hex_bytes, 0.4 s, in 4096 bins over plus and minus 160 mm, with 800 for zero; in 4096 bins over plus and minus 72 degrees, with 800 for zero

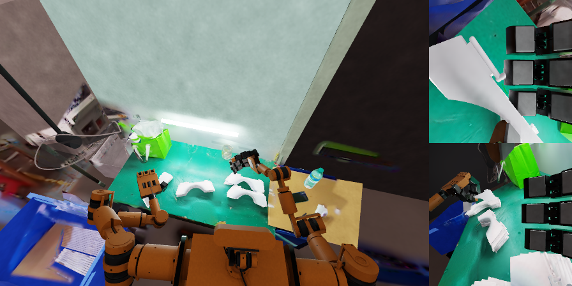R 136 1042 683, -93 -2 -37, 3 -100 -1, 46, tips -134 -53 131, -145 -104 130, -123 -133 129, -101 -159 116. L -385 1163 569, -11 99 -3, -94 -9 33, 11, tips -135 67 121, -114 86 115, -86 107 112, -62 130 103. Camera 1258, 1 78 63, 100 -1 0

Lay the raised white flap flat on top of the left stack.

8008008008008008009AE8008008008008008008008008008008008007F88327F98077F67F6DEE8008008007EA81A81B7D283682A7C8843824
